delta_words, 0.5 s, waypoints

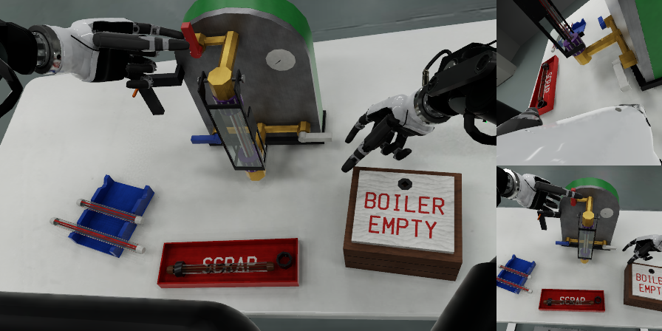R 18 642 440, -90 40 -14, 12 55 82, 85, tips -42 99 192, -36 200 199, -49 122 152, -69 128 142, -89 134 133. L -181 398 484, 96 18 20, -27 49 83, 85, tips 35 73 197, 38 185 207, 44 111 154, 66 116 149, 87 119 142. Camera 714, -18 81 56, 98 22 0

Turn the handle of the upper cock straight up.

R left 9 down 14 away 6 tipnear 3 cw 4 tipleft 1 open 4t500500500i500499500m500500500 L up 2 tipaway 0 open 6t500500500i500500500
